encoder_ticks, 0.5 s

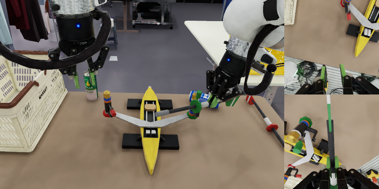R joints 7 -11 7 -128 20 118 63, 467 -227 185, -5 28 -96, -85 -51 -11, 11. L joints -31 -19 -4 -116 -1 98 -57, 372 142 308, 0 0 -100, 40 -92 0, 31. Camera -93 -8 585, 83 1 -56, 2 -100 2
2125,1924,2123,594,2279,3385,2765,11,1699,1829,2000,726,2039,3165,1400,31

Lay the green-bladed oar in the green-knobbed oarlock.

2105,1986,2117,611,2300,3422,2889,0,1699,1829,2000,726,2039,3165,1400,31
